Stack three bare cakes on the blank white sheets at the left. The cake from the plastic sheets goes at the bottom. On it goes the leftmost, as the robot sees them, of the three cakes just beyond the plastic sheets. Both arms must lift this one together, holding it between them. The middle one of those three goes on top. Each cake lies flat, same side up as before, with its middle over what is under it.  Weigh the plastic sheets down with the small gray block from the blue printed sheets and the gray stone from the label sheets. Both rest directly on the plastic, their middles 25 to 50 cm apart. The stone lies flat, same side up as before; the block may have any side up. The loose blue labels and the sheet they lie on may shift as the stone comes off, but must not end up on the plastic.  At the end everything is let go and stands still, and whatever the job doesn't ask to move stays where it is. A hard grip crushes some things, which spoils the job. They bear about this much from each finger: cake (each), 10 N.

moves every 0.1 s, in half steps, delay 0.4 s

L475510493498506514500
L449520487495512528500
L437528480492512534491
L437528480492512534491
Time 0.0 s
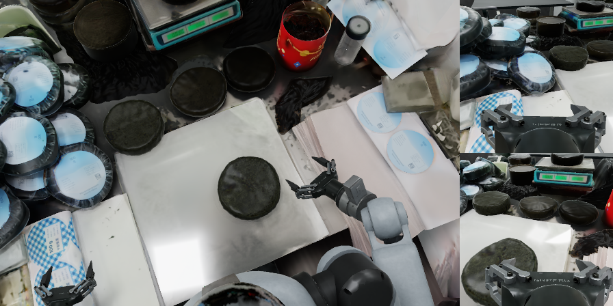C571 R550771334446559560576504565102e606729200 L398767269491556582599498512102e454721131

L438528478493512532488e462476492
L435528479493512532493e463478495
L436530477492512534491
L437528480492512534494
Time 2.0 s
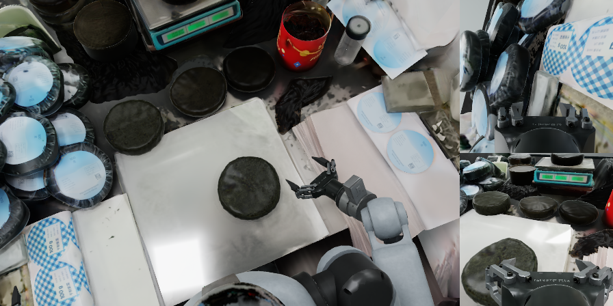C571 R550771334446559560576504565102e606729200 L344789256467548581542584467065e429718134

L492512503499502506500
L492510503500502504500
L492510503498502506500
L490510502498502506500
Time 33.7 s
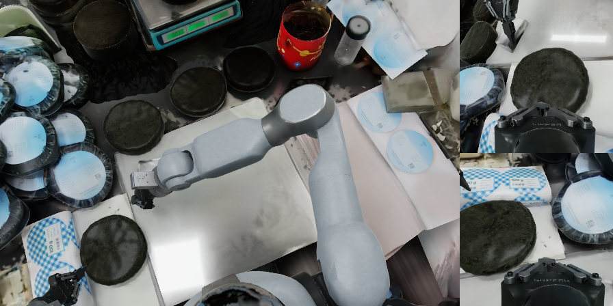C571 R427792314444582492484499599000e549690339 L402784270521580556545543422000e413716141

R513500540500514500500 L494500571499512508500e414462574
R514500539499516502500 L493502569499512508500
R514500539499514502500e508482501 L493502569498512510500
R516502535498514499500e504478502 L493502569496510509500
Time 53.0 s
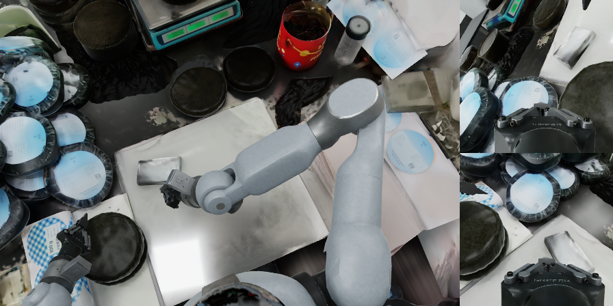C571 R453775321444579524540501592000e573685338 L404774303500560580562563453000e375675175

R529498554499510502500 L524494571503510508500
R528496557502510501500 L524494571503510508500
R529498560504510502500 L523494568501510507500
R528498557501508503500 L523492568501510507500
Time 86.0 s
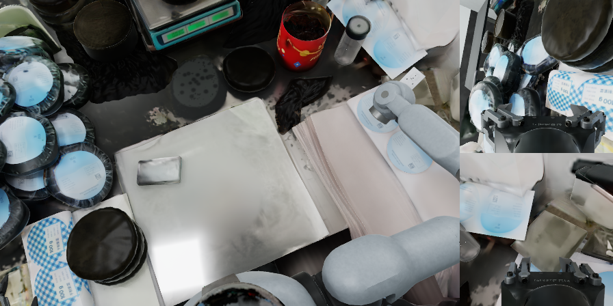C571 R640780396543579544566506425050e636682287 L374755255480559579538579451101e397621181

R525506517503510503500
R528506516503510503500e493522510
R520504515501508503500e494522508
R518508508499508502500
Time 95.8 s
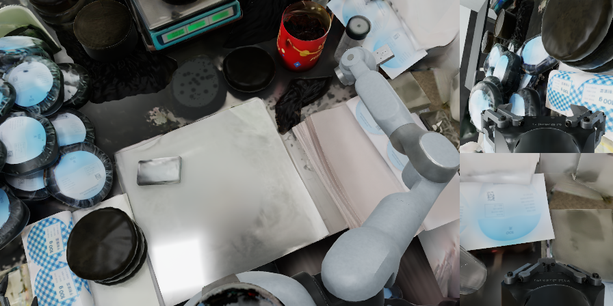C571 R631796416553580527541503409000e613709312 L374755255480559579538579451101e397621181

R503462493502498501506
R526474474502500501507
R542490463504498502500
R557498457502498501511
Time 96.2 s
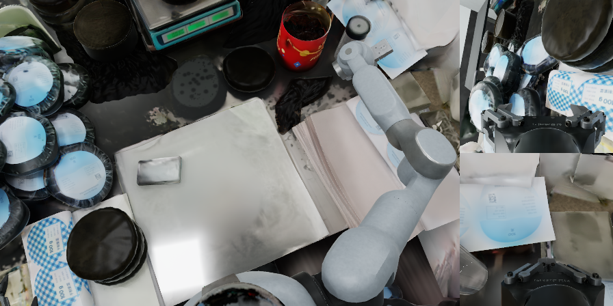C571 R630792416554581525540501408001e613708313 L374755255480559579538579451101e397621181

R557500457502498501509
R555502467502496501518
R557504472502498501514
R535504484500500500509
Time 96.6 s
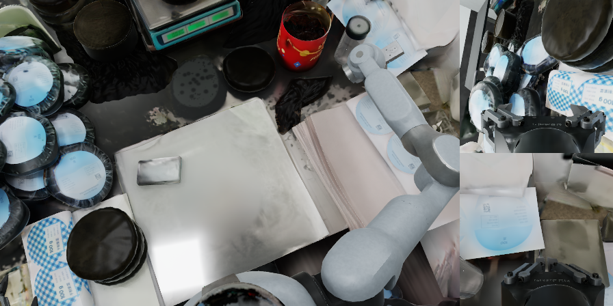C571 R636788411553581526541503409008e619704308 L374755255480559579538579451101e397621181

R533504490501500498515
R534506493502498501513
R541506489500500500510
R529502493
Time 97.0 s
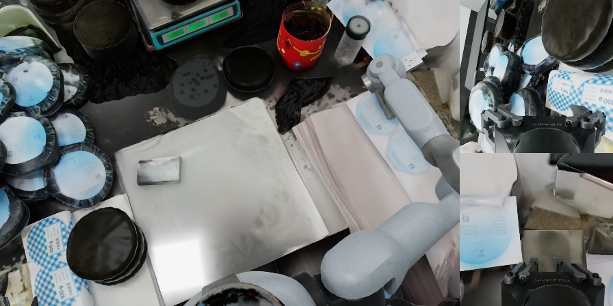C571 R646789405552581528542505409026e626700301 L374755255480559579538579451101e397621181

R518504494500500500514
R519504495500500500513
R525504493500500500509
R519504495
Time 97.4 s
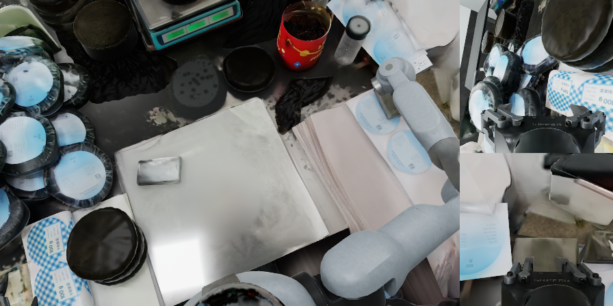C571 R652789404552581529542505410040e628698299 L374755255480559579538579451101e397621181

R518502494
R515504496
R515504496
R515504496
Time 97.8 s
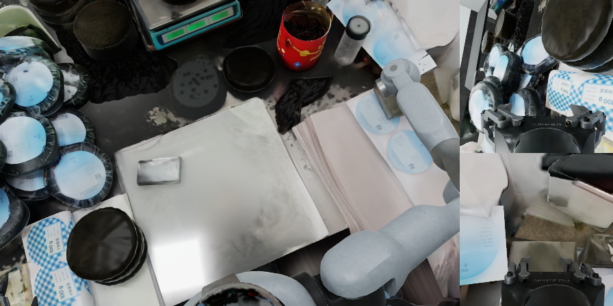C571 R655790404551581529543506410053e628698298 L374755255480559579538579451101e397621181

R512502497
R508500497
R503500497
hold
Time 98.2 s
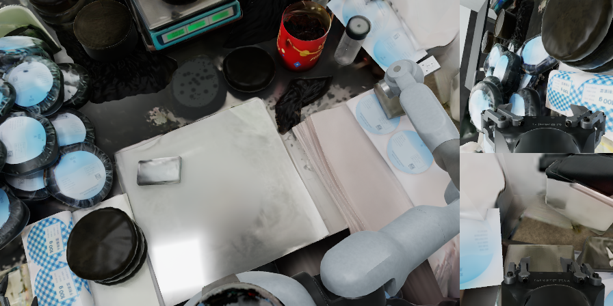C571 R657791404551581529543506410053e629697298 L374755255480559579538579451101e397621181

hold
hold
hold
hold
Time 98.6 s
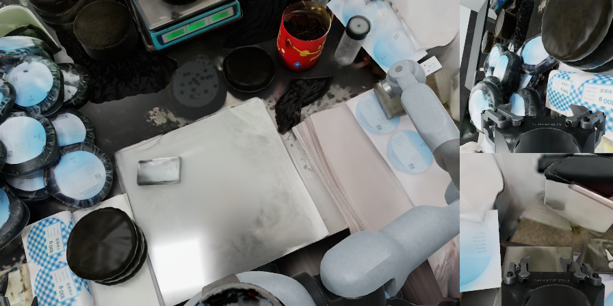C571 R658791403551581529543506410053e629697298 L374755255480559579538579451101e397621181

hold
R521500513502502510500
R538498527504504521500
R557490535505508524500
R554490536505508524500
R540506528503506519500
R532518518503506512500
R515534511502504505500
R510540507
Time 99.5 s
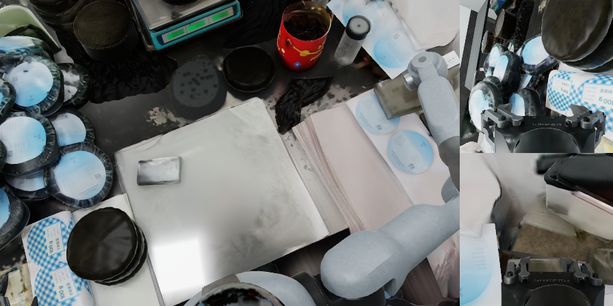C571 R665791408540587530540513409053e627698300 L374755255480559579538579451101e397621181

R494532499
R486520492
R479508489
R475502487
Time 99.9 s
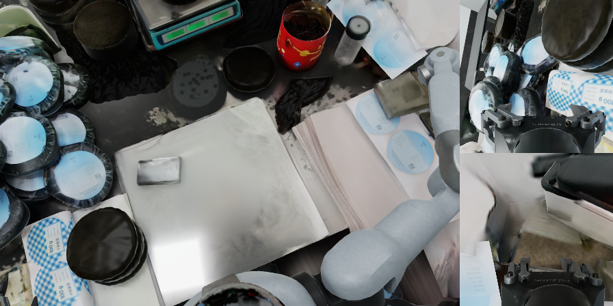C571 R670796411534589531537517409053e623702304 L374755255480559579538579451101e397621181

R474500489
R472502490
R467504495
R472506499
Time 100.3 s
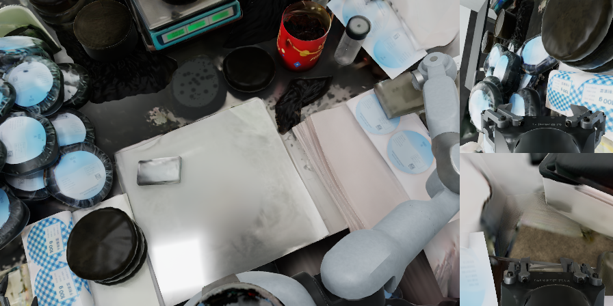C571 R668798410535589530536517408053e623703303 L374755255480559579538579451101e397621181

R472508499
R470510498e501510492
R466510498e501512492
R464512498
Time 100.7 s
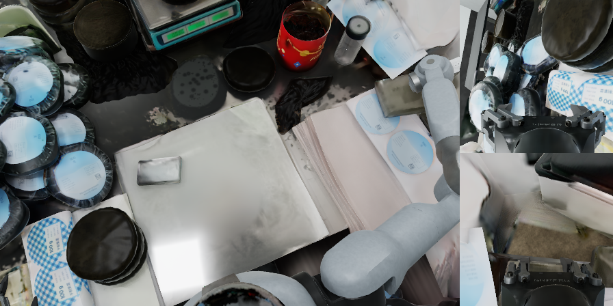C571 R666797408536588530535517408053e626701300 L374755255480559579538579451101e397621181

R460514496498496504500
R464514498498496506500
R466516498498494506500
R468516499496494505500
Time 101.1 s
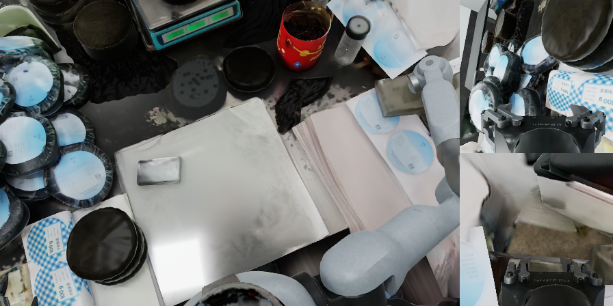C571 R666797407537588531535517408053e627702299 L374755255480559579538579451101e397621181

R470516500496496505500
R470518500496496505500
R471518501498496504500
R471518501498496504500
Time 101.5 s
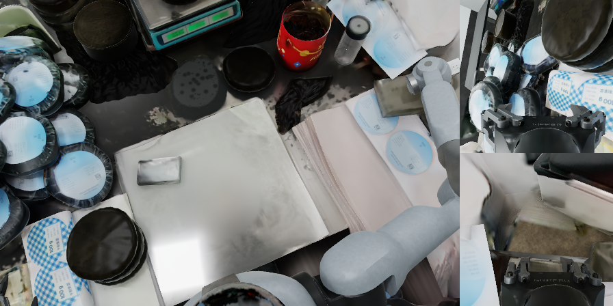C571 R665796407537588531535518408053e627701298 L374755255480559579538579451101e397621181

R471518501498496504500
R471516501498496506500
R471516501498496506500
R463516500496496505500
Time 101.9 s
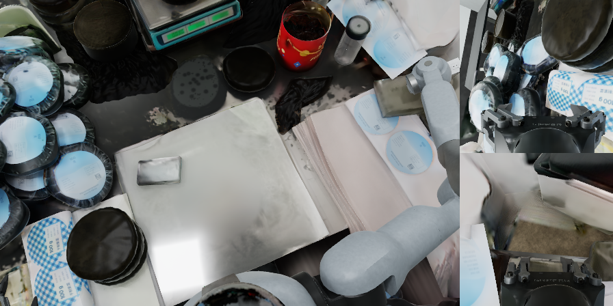C571 R665796407537588531535518408053e627701298 L374755255480559579538579451101e397621181

R455516498497496503500
R457518499498496504500
R458518502498494506500
R476516505497494507500
R491510511497494507500
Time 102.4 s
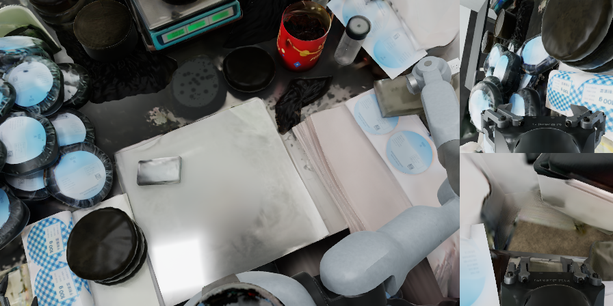C571 R664796406537588530535517408053e627701298 L374755255480559579538579451101e397621181

R505504513498496504500
R517496516
R513478510
R506464502
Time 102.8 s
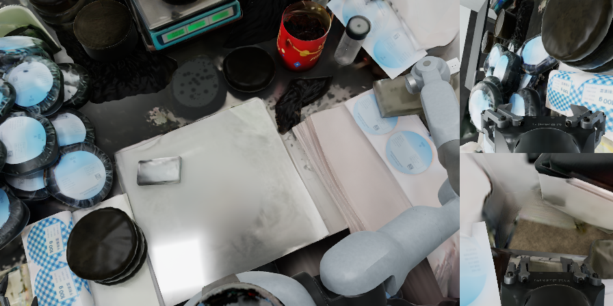C571 R664796407536588530536517408053e627701298 L374755255480559579538579451101e397621181

R479464498498500499493
R460470496495500496493
R436482497494498493483
R429488494493496491486
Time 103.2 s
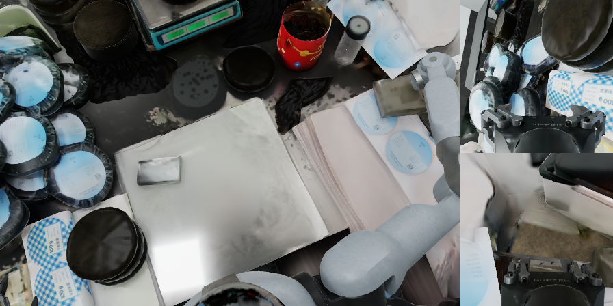C571 R666794408535589530537517409053e626702300 L374755255480559579538579451101e397621181

R425492492493496491479e495516502
R424492494493496491486e489522506
R425498498492496492479
R429498504491496492486
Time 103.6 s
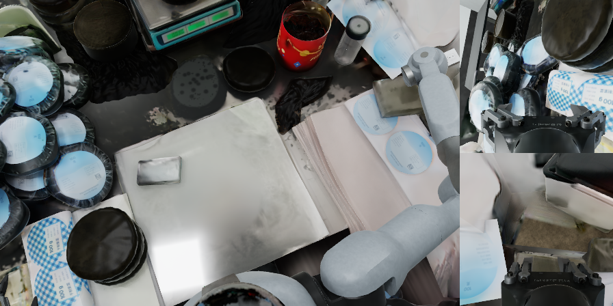C571 R657789406539588526537511408037e627700299 L374755255480559579538579451101e397621181

R439496520495498496488
R444498530500498500495
R460500537
R466502544
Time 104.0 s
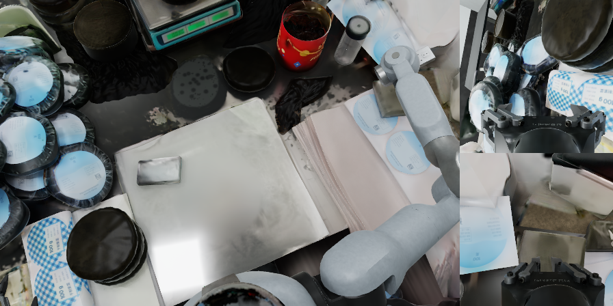C571 R645788404545587522539503408017e625703301 L374755255480559579538579451101e397621181

R467502547
R469502548
R482510536500502500492
R496518524499502502492
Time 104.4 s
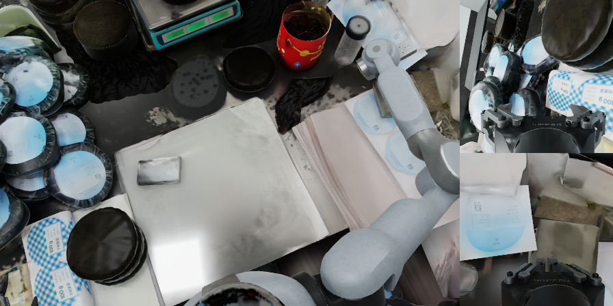C571 R635788412546586522541502409007e617708308 L374755255480559579538579451101e397621181

R512524514
R516526509
R515530506
R515530506
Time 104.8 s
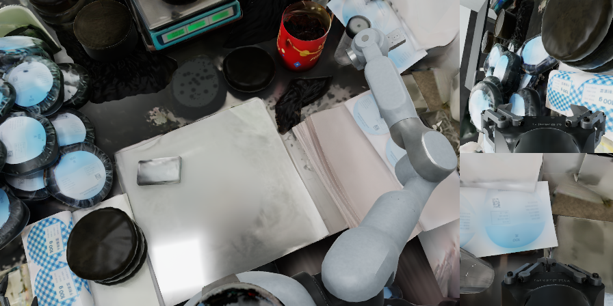C571 R631790419545586522540502408001e610710314 L374755255480559579538579451101e397621181

R512524503
R512516498
R510508491
R509506484
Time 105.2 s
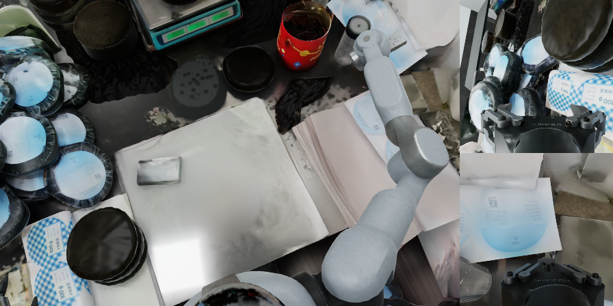C571 R634795420545587521540502408000e607712316 L374755255480559579538579451101e397621181

R510500482
R510500481
R512504483
R513506479
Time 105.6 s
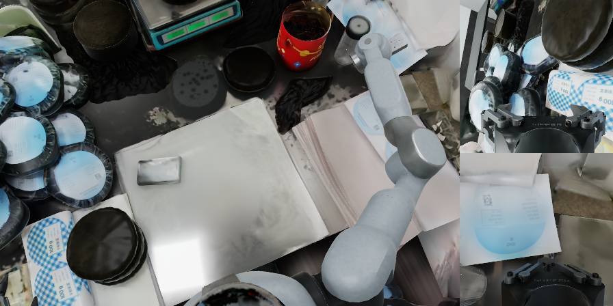C571 R636798420545587521540502408000e607712316 L374755255480559579538579451101e397621181

R516506478
R517508475
R520508474495502496500
R523508473495502496500
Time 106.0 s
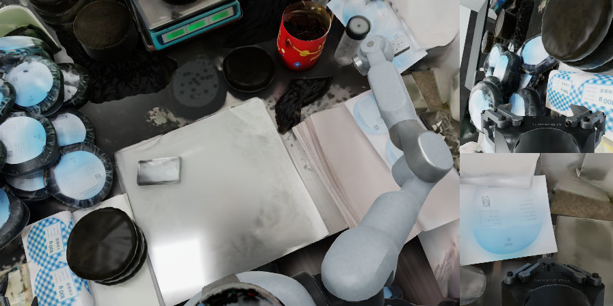C571 R636797419544587523541504409000e610712313 L374755255480559579538579451101e397621181

R526508470495504496500
R524508473495504496500
R523508477494504498500
R520508478494504498500e504492500
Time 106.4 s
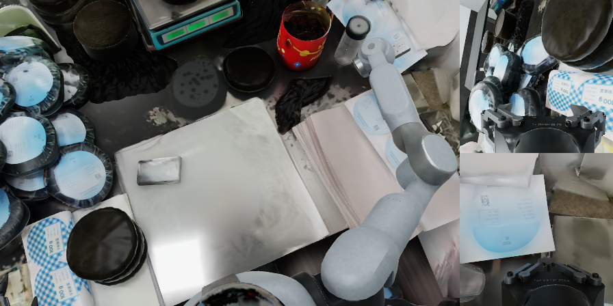C571 R636797418544587524541504409000e612712312 L374755255480559579538579451101e397621181

R519508480495502496500
R521508481493502495500
R520508483495504496500
R520506483495504496500
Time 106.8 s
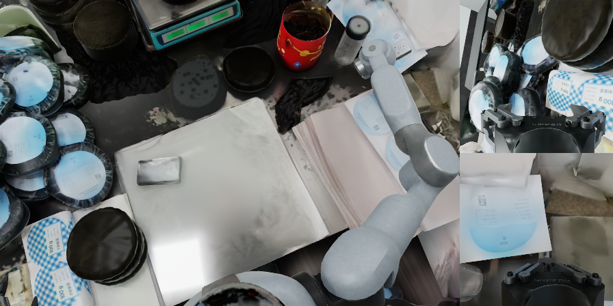C571 R636797416544587524541505409000e613711311 L374755255480559579538579451101e397621181

R519506482495502496500
R519508482495502496500
R518506484494502498500
R518506484494504498500
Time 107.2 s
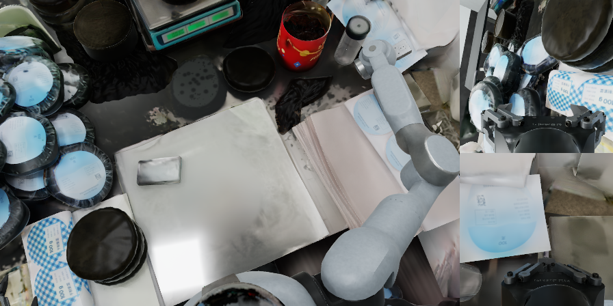C571 R637797416544587524541504409000e613711311 L374755255480559579538579451101e397621181

R518506484495504496500
R518506484497504497500
R518506484
R518506484
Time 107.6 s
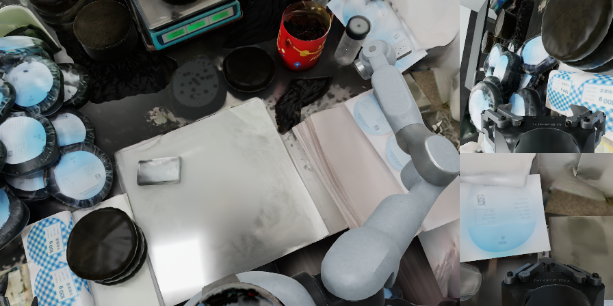C571 R637797416544587524541504409000e613710311 L374755255480559579538579451101e397621181

R517506486494502498500
R517506486494502498500
R517506486497504497500
R517506486497504497500
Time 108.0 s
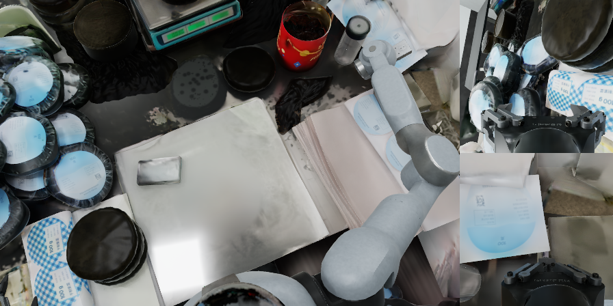C571 R637797416544587524541504409000e613710311 L374755255480559579538579451101e397621181

R515506485
R515506485
R515506485
R521506481
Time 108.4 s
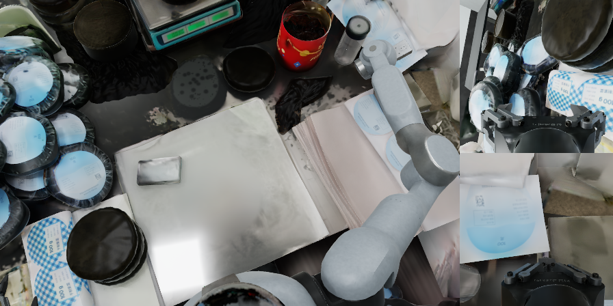C571 R637797416544587523541504409000e613710311 L374755255480559579538579451101e397621181

R525506478
R528506475494502498500
R529508473495502496500
R525506478495504496500
R519506482495504496500
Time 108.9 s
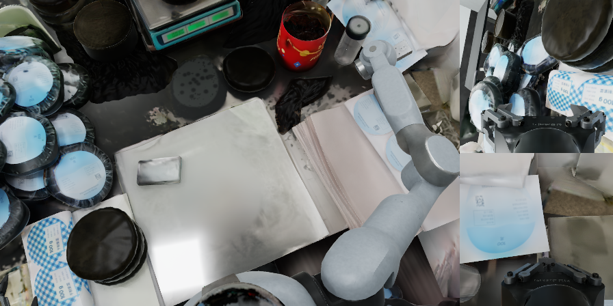C571 R637797416544587524541504409000e614710311 L374755255480559579538579451101e397621181

R506500492495504496500
R494496499495504496500
R485484500
R478474501
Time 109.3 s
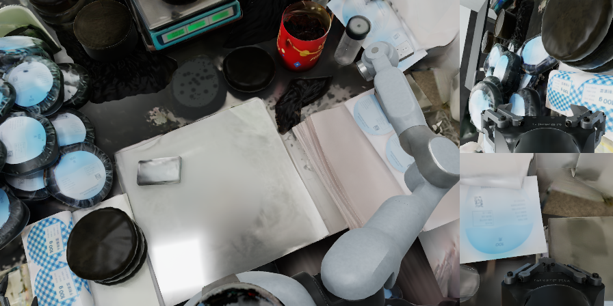C571 R638797415544587524542505409000e615710310 L374755255480559579538579451101e397621181

R478462501
R483454495
R507464483503500503514
R527476477504498506509
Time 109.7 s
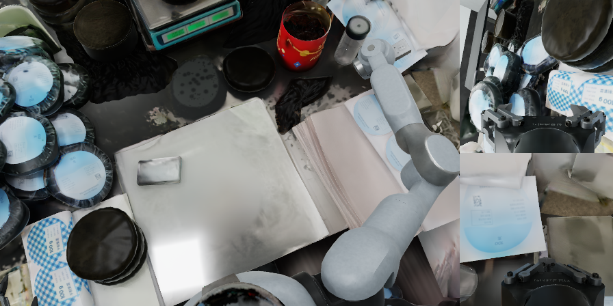C571 R637795414546586521540501408000e614710311 L374755255480559579538579451101e397621181

R555490469507498505516
R559494469508496506510
R566498472506498507516
R566500483504498506511
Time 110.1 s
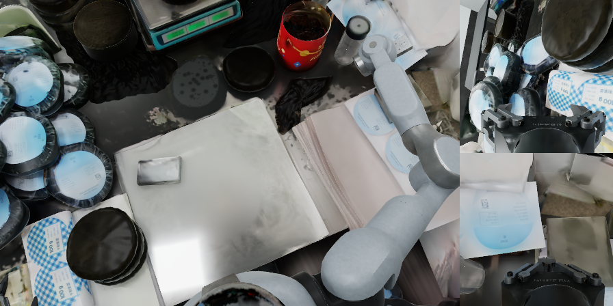C571 R635789412544587522540503408005e618707308 L374755255480559579538579451101e397621181

R570502495505500504516
R574504501503500503511
R576504506502502505516
R577504509504502506511
